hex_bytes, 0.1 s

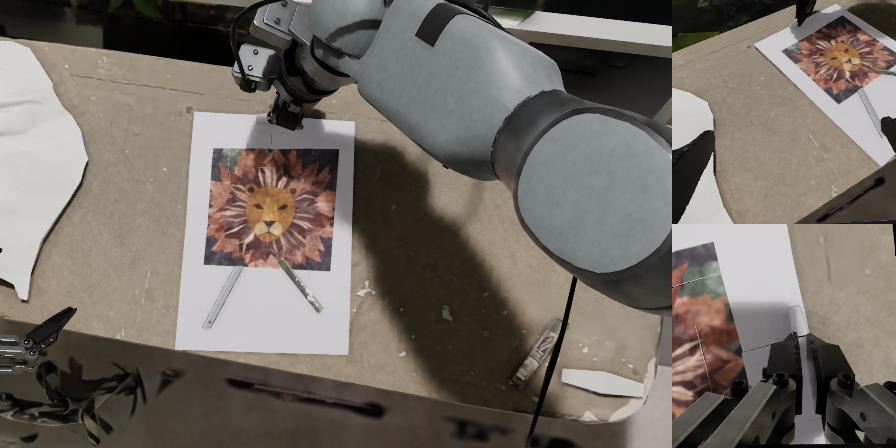R -144 861 373, -38 92 9, 27 2 96, 9. L -357 712 139, 45 64 62, 81 0 -59, 99. Camera 872, -7 96 26, 100 8 0

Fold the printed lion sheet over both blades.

8117F6803800800800FFF800800800800800800000
